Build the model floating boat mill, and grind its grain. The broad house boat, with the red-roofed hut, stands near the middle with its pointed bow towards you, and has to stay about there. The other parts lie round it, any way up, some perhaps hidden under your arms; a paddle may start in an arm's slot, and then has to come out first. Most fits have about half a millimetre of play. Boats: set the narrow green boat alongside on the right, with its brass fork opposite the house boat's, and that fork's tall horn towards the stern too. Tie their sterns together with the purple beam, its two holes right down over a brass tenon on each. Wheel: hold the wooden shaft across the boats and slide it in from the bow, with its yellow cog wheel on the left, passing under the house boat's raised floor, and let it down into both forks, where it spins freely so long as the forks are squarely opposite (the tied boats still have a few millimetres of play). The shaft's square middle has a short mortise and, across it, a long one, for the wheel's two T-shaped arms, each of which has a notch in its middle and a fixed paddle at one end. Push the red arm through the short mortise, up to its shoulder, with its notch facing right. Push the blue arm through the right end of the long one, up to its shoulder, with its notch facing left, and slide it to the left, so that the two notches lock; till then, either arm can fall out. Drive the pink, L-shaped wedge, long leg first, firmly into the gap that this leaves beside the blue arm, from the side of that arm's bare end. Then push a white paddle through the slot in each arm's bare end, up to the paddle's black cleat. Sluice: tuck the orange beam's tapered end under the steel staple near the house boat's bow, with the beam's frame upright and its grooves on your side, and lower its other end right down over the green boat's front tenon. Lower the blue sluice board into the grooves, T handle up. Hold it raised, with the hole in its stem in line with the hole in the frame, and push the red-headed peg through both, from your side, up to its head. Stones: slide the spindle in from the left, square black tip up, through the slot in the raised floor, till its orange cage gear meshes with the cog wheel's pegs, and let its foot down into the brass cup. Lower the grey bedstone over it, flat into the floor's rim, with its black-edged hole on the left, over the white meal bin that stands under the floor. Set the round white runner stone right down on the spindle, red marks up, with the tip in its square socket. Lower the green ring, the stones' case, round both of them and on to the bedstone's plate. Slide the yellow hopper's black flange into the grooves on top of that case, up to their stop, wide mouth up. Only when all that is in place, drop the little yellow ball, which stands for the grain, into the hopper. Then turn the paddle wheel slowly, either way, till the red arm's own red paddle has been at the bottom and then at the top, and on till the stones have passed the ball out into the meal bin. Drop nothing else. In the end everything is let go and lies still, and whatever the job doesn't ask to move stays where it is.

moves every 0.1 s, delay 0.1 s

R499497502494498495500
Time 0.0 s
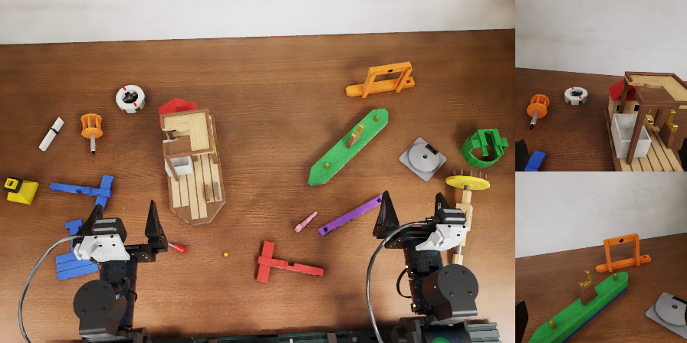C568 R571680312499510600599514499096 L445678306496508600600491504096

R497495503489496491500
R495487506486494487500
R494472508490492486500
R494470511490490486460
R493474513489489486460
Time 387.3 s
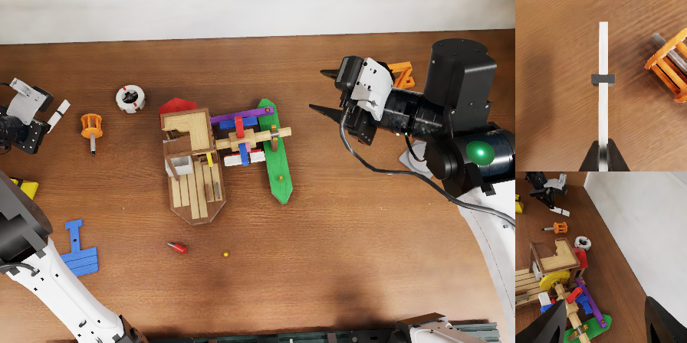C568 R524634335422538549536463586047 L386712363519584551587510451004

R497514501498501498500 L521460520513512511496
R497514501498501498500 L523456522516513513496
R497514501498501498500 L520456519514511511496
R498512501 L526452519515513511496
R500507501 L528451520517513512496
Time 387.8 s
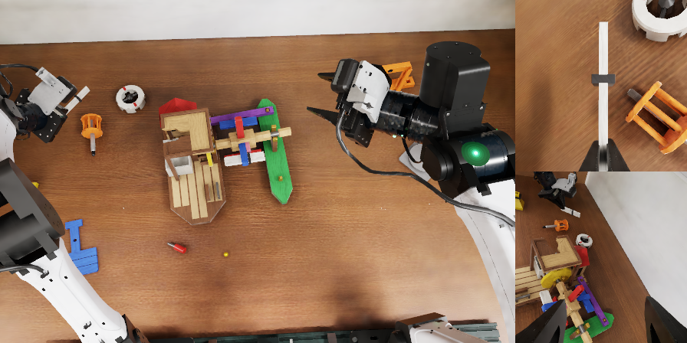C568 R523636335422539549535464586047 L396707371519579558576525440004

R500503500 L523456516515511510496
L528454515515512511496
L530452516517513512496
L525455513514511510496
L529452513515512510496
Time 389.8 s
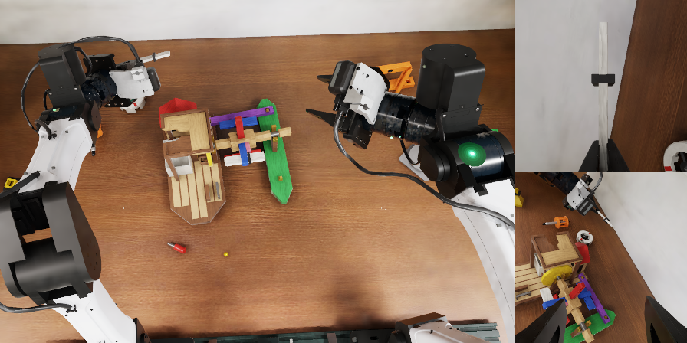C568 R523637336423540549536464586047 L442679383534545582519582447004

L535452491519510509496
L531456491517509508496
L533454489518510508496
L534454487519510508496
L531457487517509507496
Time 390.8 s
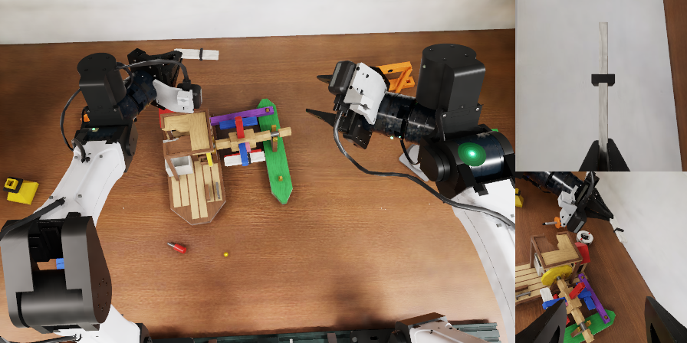C568 R523637336423540549536464586047 L467663375550523584495597477004

L529459479518508506496
L529459477518508506496
L529458475520508506496
L527460476518507505496
L527460473519507504496
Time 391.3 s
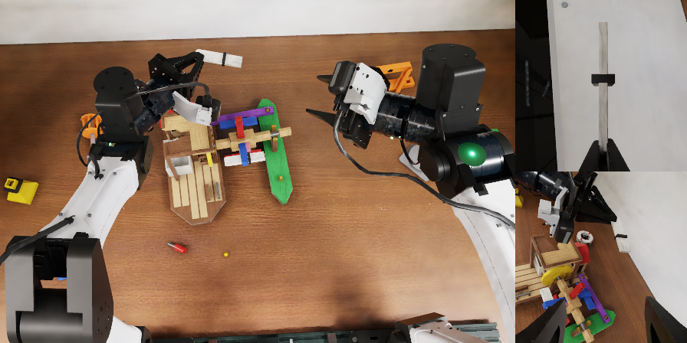C568 R523637336423540549536464586047 L481655367559510580486599498004

L526460471520507504496
L524463472518506504496
L524463470519506504496
L522463469519506503496
L521465469518506503496
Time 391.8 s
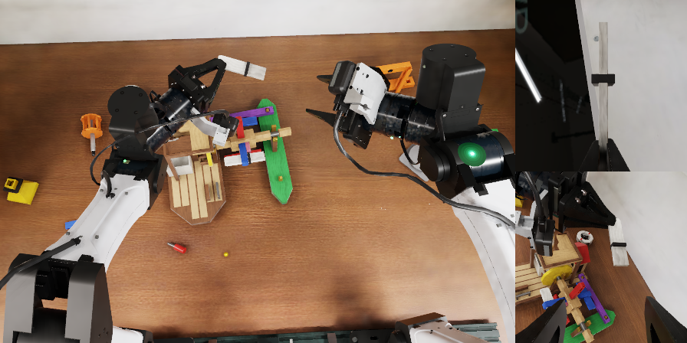C568 R523637336423540549536464586047 L490648358566498575482597517004

L513469478514504502496
L510471480513503501496
L509473481512502501496
L510473480512502501496
L508472482512502500496
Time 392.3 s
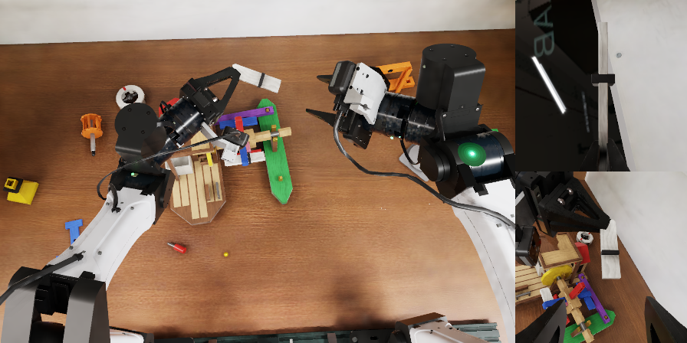C568 R523637336423540549536464586047 L496644351571492570481593530004

L506473484511501500496
L505476486509501500496
L505475486509501500496
L505474486509501499496
L505474485510501499496
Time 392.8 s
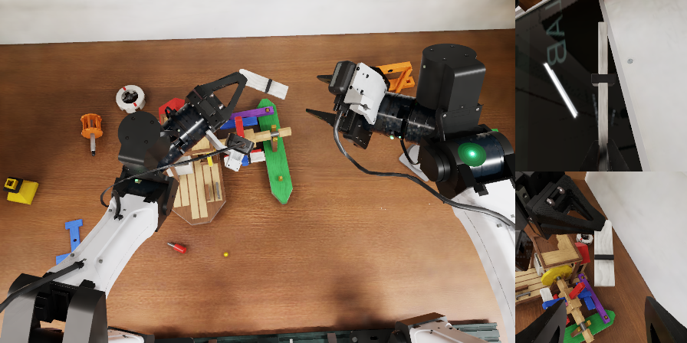C568 R523637336423540549536464586047 L498642347573488568481591537004

L504476488508501499496
L501478491507500499496
L500478492506499499496
L500478492506499499496
L500478493506499499496
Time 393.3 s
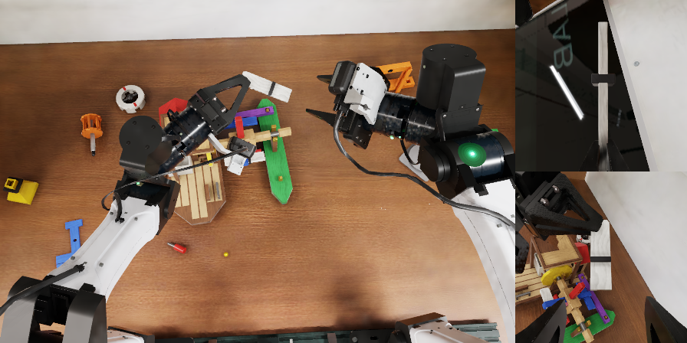C568 R523637336423540549536464586047 L499641346574486566481590540004

L500480494505499499496
L500480494505499499496
L500480494505499498496
L500480494505499498496
L499483495504499499496
L499486496503499499496
L499488497503500499496
L499491498502500499496
L499492499
L499492499
L498491500
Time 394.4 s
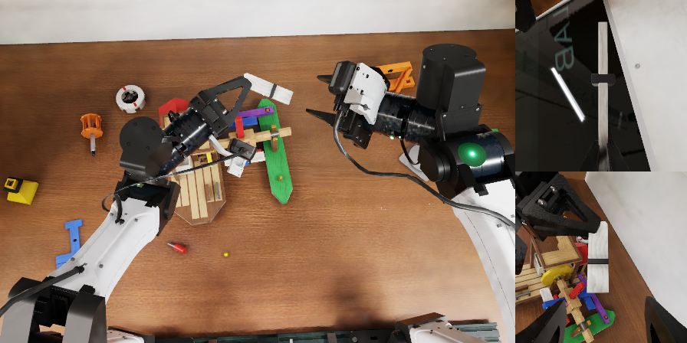C568 R523637336423540549536464586047 L500641345574487566481590540004

L498491500
L498490500
L499490500
L499490500
L498490500
L498490501
L498483499504498498496
L498477496505498498496
L498477496505498498496
L498477496505498498496
L498477496505498498496
L498477496505498498496
L498477496505498498496
L498477496505498498496
L498477496505498498496
L499480497505498498496
L499485500503499499496
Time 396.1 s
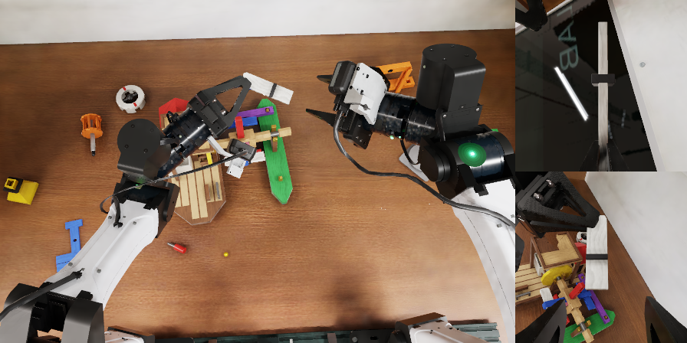C568 R523637336423540549536464586047 L500639344574485565481589542004

L499490501
L499491501
L499490501503499499496
L499489501503499499496
R495505502499499500500 L499490501
R489509504498498501500 L499490501
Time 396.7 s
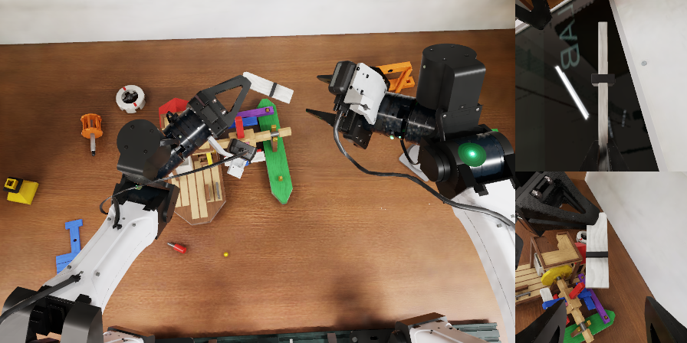C568 R523637336423540549536463586047 L500639344574485566481589542004

R486514506497498501500 L499490501
R486519508495498501500 L499490501
R490520508494499500500 L500490501
R491518509494500500500 L500490501
R490514509496501500500 L500492501
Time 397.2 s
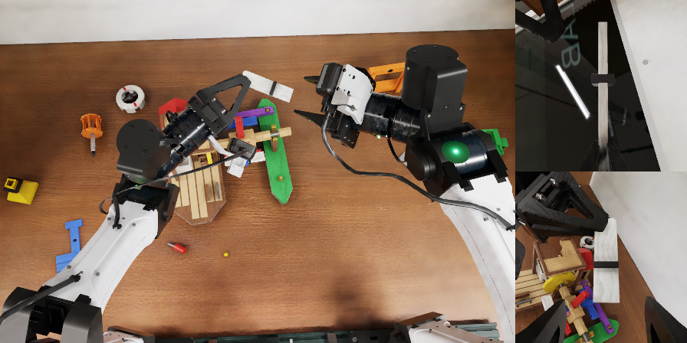C568 R519639336420539546533464587047 L500638344573484566481589543004

R490513509496501499500 L500494500
R494514508496501499500 L500494500
R495513509497501499500 L500495500
R494512509497501499500 L500496500
R492514509497501499500 L500496500
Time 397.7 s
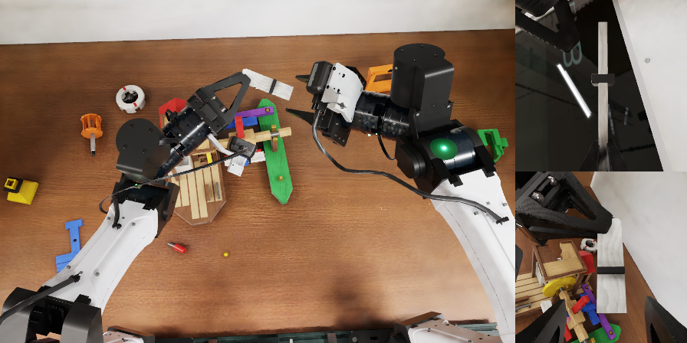C568 R516640338420539546533465587047 L500637344573483566481588543004

R492514510497501499500 L500497500
R495513509497502499500 L500497500
R497512507496502499500 L500497500
R499511506496502499500 L500497500
R499511506497501499500 L500497500
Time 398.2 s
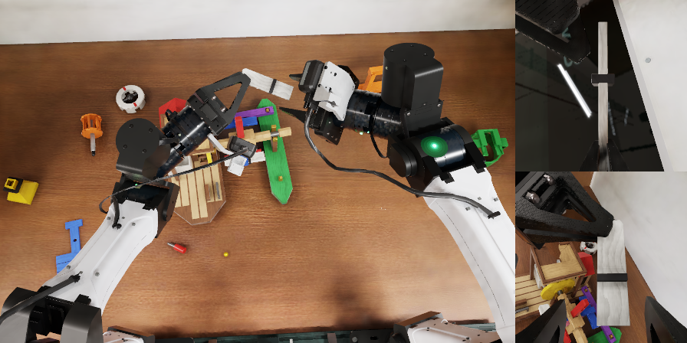C568 R513641339420539546534465587047 L500637344573483566481588543004

R499511506497501499500 L500497500
R499511506497501499500 L500498500
R499511506497501499500
R499511505497501499500
R499511505497501499500
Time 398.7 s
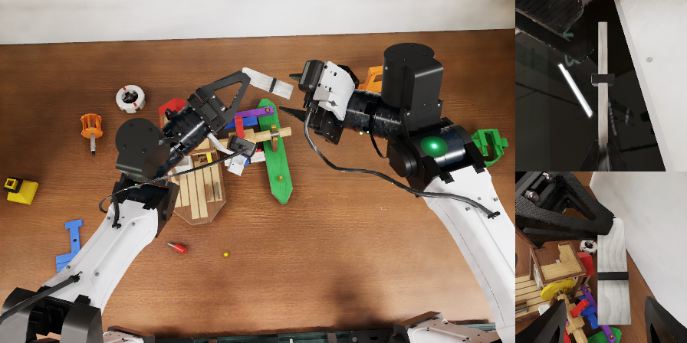C568 R513642339420539546534465587047 L500636344573483566482588544004

R499509504497500499500
R499506504
R499506503
R499504503
R499504502
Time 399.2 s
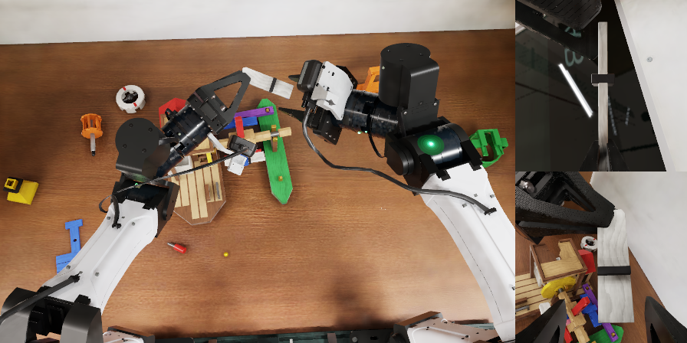C568 R513644340421540546534466588047 L500636344573482566482588544004

R499503502
R500504502
R500503502
R499504502
R500503503
R500504502
R499504502
R499504502
R500504502
R500504502
R499504502
R499504502
R500504502
R500504502
R499504502
R499504502
R500503502
R499504502
R499504502
R500504502
R500503502
R499504502
R499503502
R500504502
R500504502
R499504502
R499503502
R500504502
R500504503
R499503502
R499504502
R499504502
R499504502
R500504502
R500504502
R499503502
R500503502
R500502502
R500502502
R500502502
R497498504501500499500
R495493506503499498500
R496492505503499498500
R498488504504500499500
R499487503505500500460
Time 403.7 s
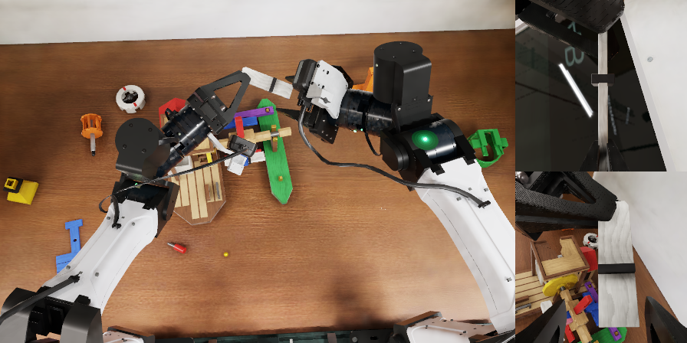C568 R512645341421542545533468589047 L500636344573482566482588544004

R499488503504500500460
R498488500504498500475
R497489499503498500479
R496489499503498500479
R496489499503498500479
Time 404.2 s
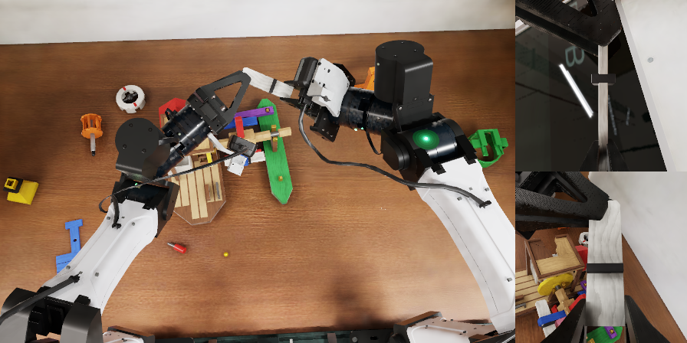C568 R513645342422542547535467588022 L500636344573482566482588544004

R497489499503498500490
R497489499503498500490
R496489499503498500490
R496489499503498500490
R496489499503498500490
R497489499503498500490
R496489499503498500490
R497490499503498501490
R497491499503498501490
R497491499503498501490
R497491499503498501490
R497491499503498501490
R497491499503498501490
R497491499503498501490
R497492499503498501490
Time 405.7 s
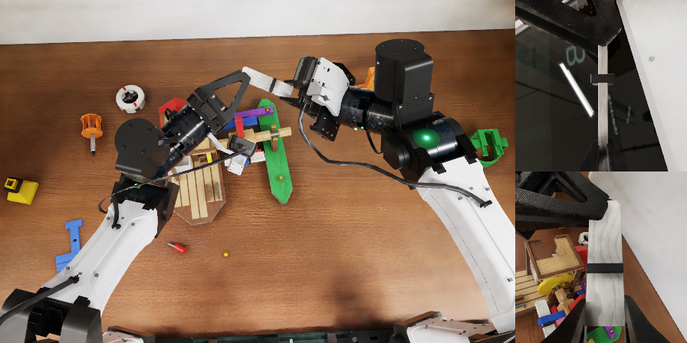C568 R513644342422542547534466588022 L499635344573482566482588545004

R498493499 L501503500
R498493499 L501503500
R498494499 L500503500
R498494498 L501503500
R498494498 L501503500
R498494498 L501503500
R498494498 L501503500
R498494498 L501503500
R498494498 L501503500
R498494498 L501503500
R498494498 L501503500499501500514
R498494498 L501503500499501500514
R498495498 L501503500499501500510
L501503500
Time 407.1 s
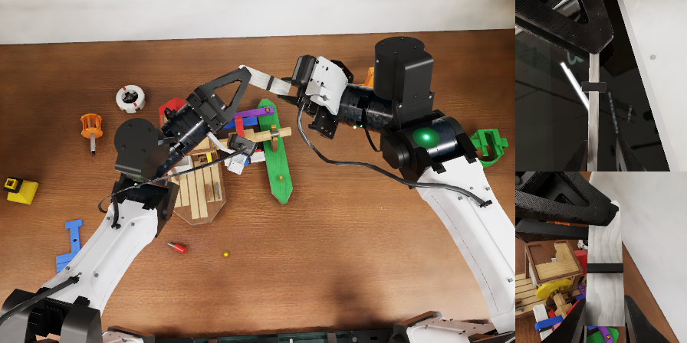C568 R512643342421540546533464587022 L499635344573481566482587545017

L501503500
L501503500
L493503494
L486502488500500500500
L487502488
R502500501 L484504486
R503501502 L483505486
R503501502 L482505485
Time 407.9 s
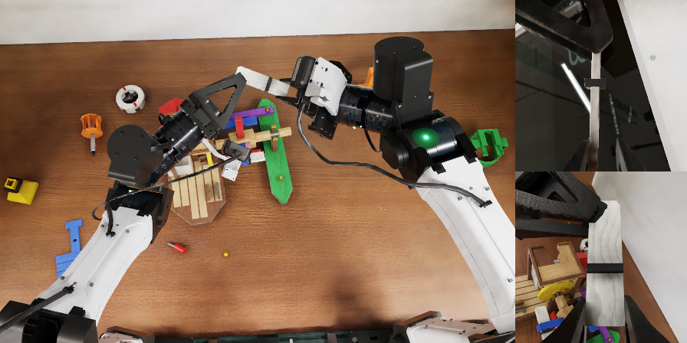C568 R511642341420540545532464588022 L497635341573481565482587545017

R504501502 L487504489
R504501502 L489503490
R504501503 L490502490
R504501503 L489501489
R504501503 L489500489
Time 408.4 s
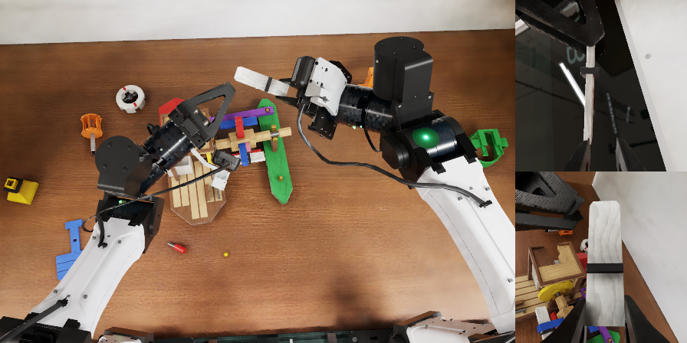C568 R511642341420540545531464588022 L493637338573482566482588544017

R504502503 L489501489
R504502503 L490501489
R504502502 L492501491
R504502503 L494500493
R504501502 L495500495
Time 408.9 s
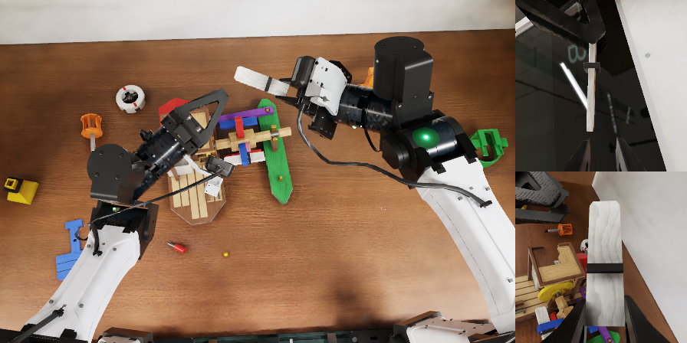C568 R511642341420539545531464588022 L491637336573482566482588544017

R504502502 L495500495
R504501503 L495500495
R504502503 L495500495
R504502503 L495500495
R504502502 L495500495
R504502502 L496499497
R504502503 L497500499
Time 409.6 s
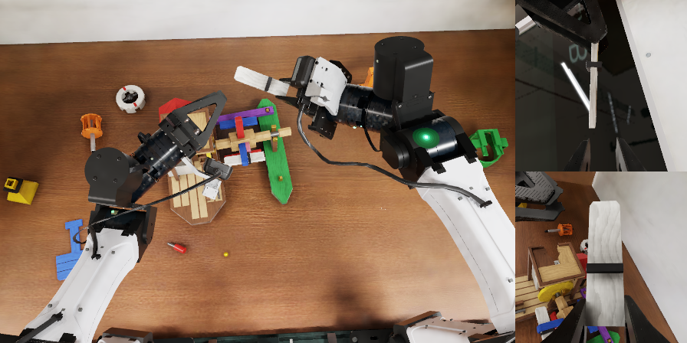C568 R511642341420539545531464588022 L490637335573481566482588545017

R504502503
R504502503
R504502502
R504502502
R504502502
R504502502
R504502502
R503502502
R502502502
R502502501
R502502501
R502502501
R502502502
R502502502
R502502501
R502501501
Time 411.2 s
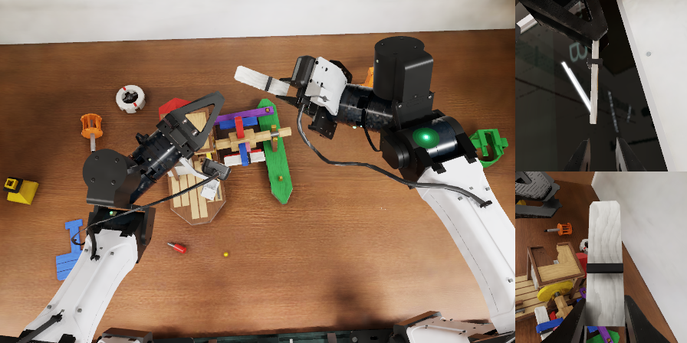C568 R511642341420540545532464588022 L489637335573481566482588545017

R511506494503497496490 L490500510494498499500
R521511487507493493490 L478500521488496498500
R523513484509491493490 L477495523488496498500
R522519482510488493490 L474486525489496497500
R519527482510486492490 L472490526486496496500
R515527485508487493490 L476492523488497496500
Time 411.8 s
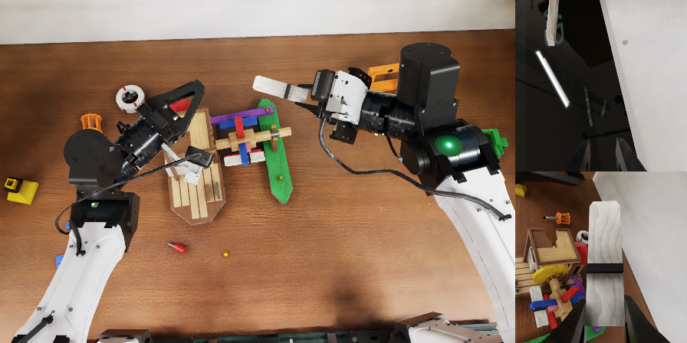C568 R521644338421541545523452584022 L478639343567494574482595525017

R508529497510488495490 L475491520488497495500
R504531508513489496490 L471492520485496495500
R502530509509492497490 L476492517489497496500
R499539516506494497490 L477489513491497495500
R497544523507495497490 L476492512489497494500
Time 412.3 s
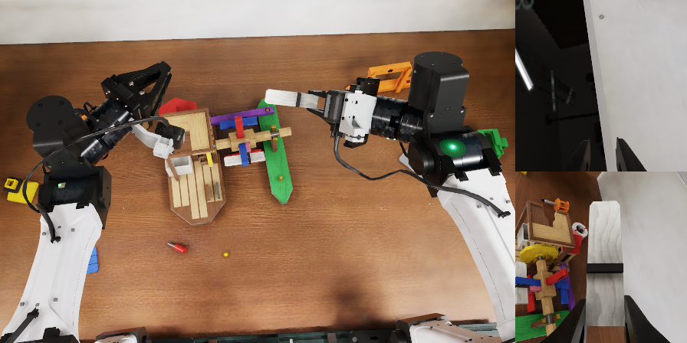C568 R523647340418536545513436575022 L467638349561504579486599506017

R497548525506495497490 L474492512488496494500
R498554524505496496490 L474490511488496493500
R498554524507496496490 L474489510488496492500
R498552521506496497490 L476489509489497492500
R499557519506497496490 L484491515490496491500
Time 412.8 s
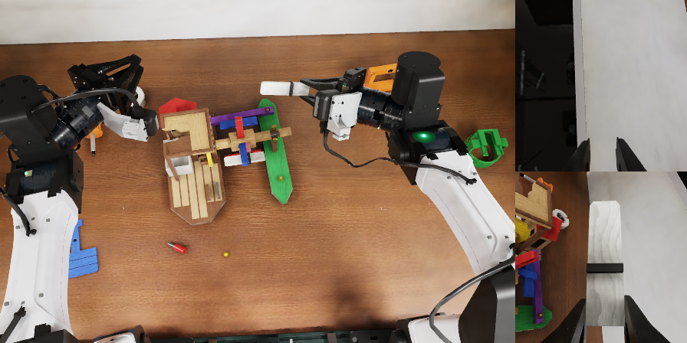C568 R522658353418529549509421561022 L455638352555514582495599486017

R500559517508497496490 L492492520489496490500
R500556512506497496490 L496495521489496490500
R502558509505497496490 L506496528490494490500
R502557506507497496490 L516498535490493489500
R502556504506498496490 L522500537490493489500
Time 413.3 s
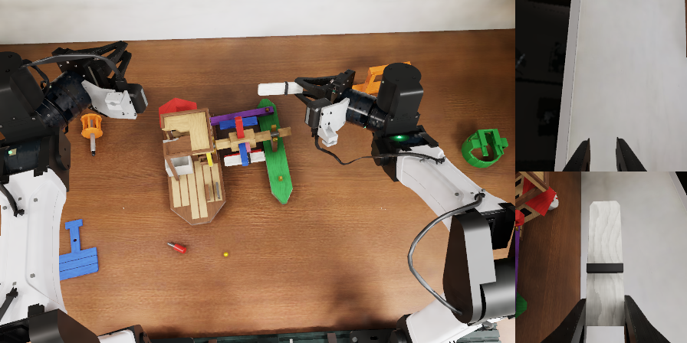C568 R521670362417521552505410544022 L452636358552519583508596473017

R502558500505498495490 L524502537490492488500
R502555498506498495490 L525502537491491488500
R502553496506498495490 L528500537491491488500
R500553493505498496490 L529503536490490488500
R497551490505499496490 L530506534488489489500
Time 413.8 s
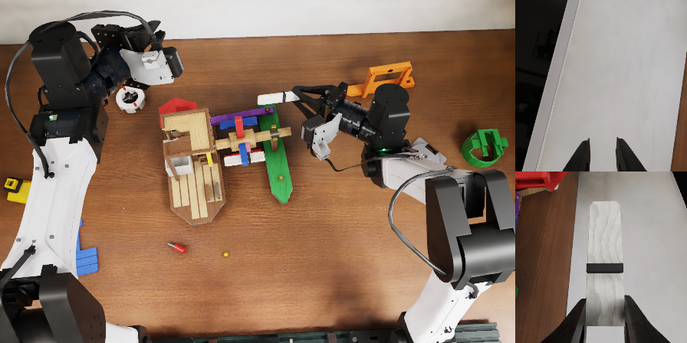C568 R521683365417512555501403523022 L466639372549522584525589461017

R497545489501499496490 L523507527490491491500
R490538488498499496490 L518512521487491494500
R483530488498500497490 L516518517483491495500
R484527488497500498490 L518521512480491498500
R491528490494500498490 L519523509479492499500
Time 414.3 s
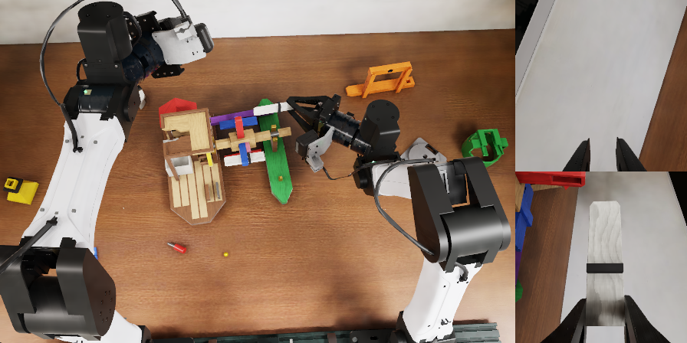C568 R517688362416509554499401515022 L474647377544539581537575445017

R498527494493501498490 L517523505480491501500
R500525494494501498490 L516522502481491503500
R500525494494501498490 L516522498481492504500
R500525494494501498490 L515522496481492505500
R500525494494501498490 L513520493483492506500
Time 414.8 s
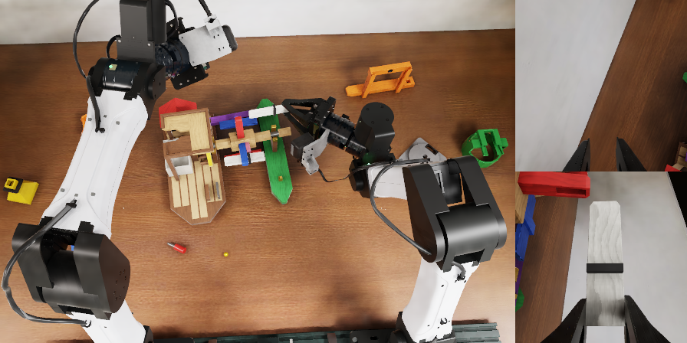C568 R516689362416509554499401515022 L480658374535566567540554426017

R500525494494501498490 L512517493486493507500
R499521495495501498490 L510513495489494506500
R499511497497500499490 L507507500494496504500
R499504498 L506506500495497504500
R499502499 L506506498495498505500
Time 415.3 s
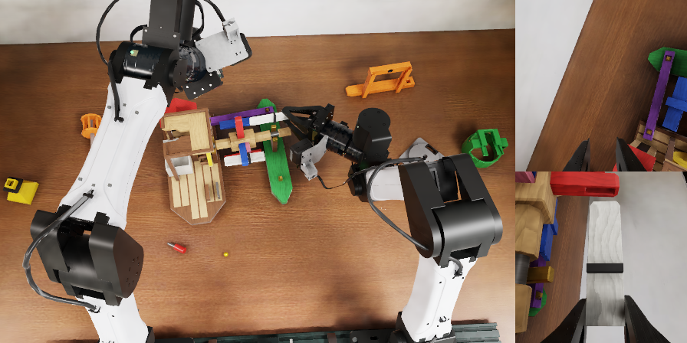C568 R517694361417513554498402520022 L482664369526578557543544421017

R499502499 L508507497495499505500
R499502498 L508507498495499504500
R499502499 L507507498495499504500
R499502499 L507506498495499504500
R499502498 L508506498496499504500
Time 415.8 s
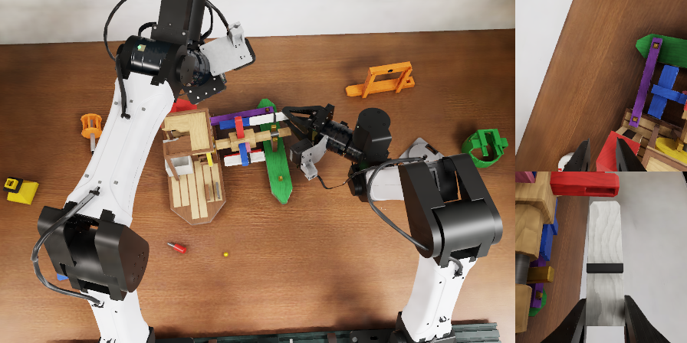C568 R517694361417513554498402520022 L483666365520584550543539418017

R499502498 L508504501498500503500
R499502499 L507503502
R499502499 L506503503
R499502499 L506503503
R499502499 L506503503
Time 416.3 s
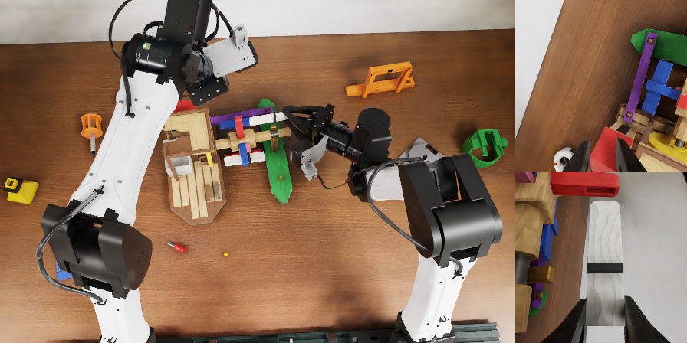C568 R517694361417513554498402520022 L483666365519585549543538418017

R499502499 L506503503
R499502499 L506503503
R499502499 L506503503
R499502499 L506503503
R499501499 L505503502
L503501501
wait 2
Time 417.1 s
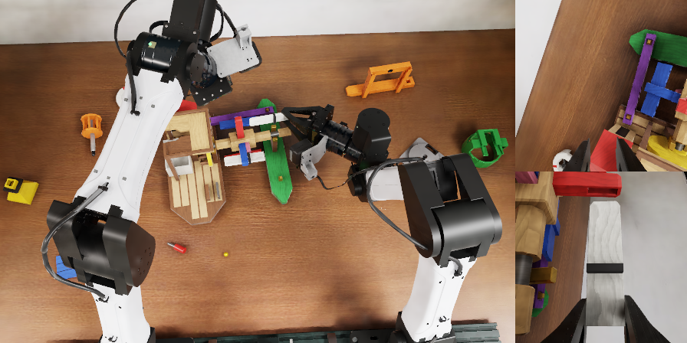C568 R517695361417513554497402520022 L484667365518585549542538418017

hold
hold
hold
hold
hold
